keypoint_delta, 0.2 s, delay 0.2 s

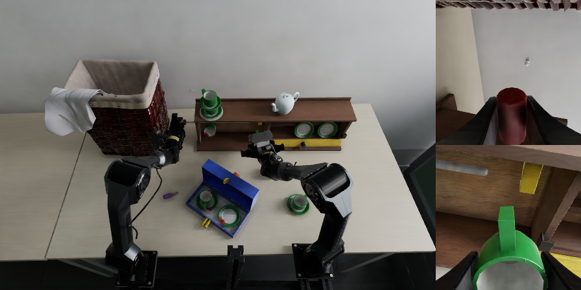R 142 878 594, -5 50 86, 99 -9 11, 52. L -181 847 678, 5 31 95, 1 -95 31, 23. Camera 998, -2 83 55, 100 3 0

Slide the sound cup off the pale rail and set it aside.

R601474481503577417457554467 L492500500492510496492490503
